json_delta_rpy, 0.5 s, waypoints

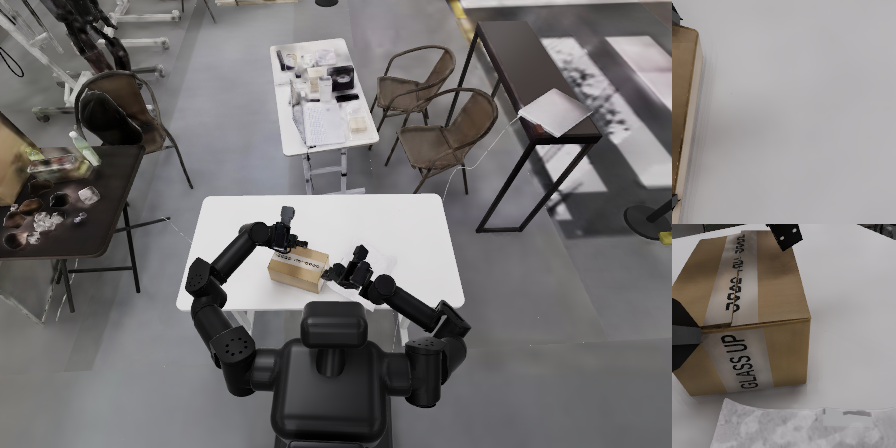R 421 49 117, 30 63 -72, -30 -65 -70, 0. L 564 194 110, 37 -12 -92, -15 -99 7, 107. Camera -178 -25 1359, 56 3 -83, 4 -100 -1

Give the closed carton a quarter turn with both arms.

{"right": {"position": {"x": 0.3, "y": -3.7, "z": -37.9}, "rotation": {"roll": 3.5, "pitch": -1.2, "yaw": 0.0}}, "left": {"position": {"x": 15.4, "y": 15.6, "z": -41.6}, "rotation": {"roll": -2.3, "pitch": 10.9, "yaw": 11.7}}}
